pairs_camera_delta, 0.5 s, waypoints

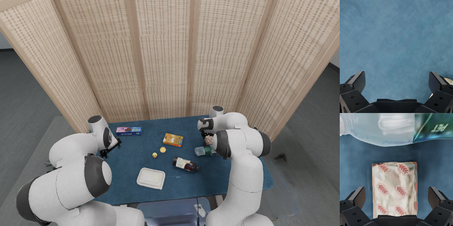R 322 198 1271, 2 70 72, -100 8 -5, 85. L -375 259 1042, 3 70 71, -66 55 -51, 85. Camera 1103, -3 -70 -71

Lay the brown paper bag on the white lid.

R: position x=+3 y=+22 z=+25 rotation rx=+0.1 ry=+0.0 rz=+0.0 grip=+1 | L: position x=+0 y=+0 z=+0
